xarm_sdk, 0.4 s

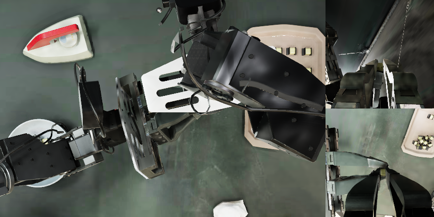R 206 -51 269, 0 0 -100, 21 -98 0, 12. L 199 -49 251, 34 -89 29, 87 19 -46, 17. Camera 145 7 861, 7 0 -100, -1 -100 0
right.set_servo_cartesian([205.7, -51.3, 269.1, 179.9, -0.2, 11.9])
right.set_gripper_position(171)
left.set_servo_cartesian([199.3, -48.9, 251.4, -58.3, 56.9, -131.6])
left.set_gripper_position(234)

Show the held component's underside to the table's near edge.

right.set_servo_cartesian([205.5, -51.3, 269.4, 180.0, -0.1, 11.9])
right.set_gripper_position(420)
left.set_servo_cartesian([200.0, -48.2, 250.3, -58.3, 56.9, -131.6])
left.set_gripper_position(78)
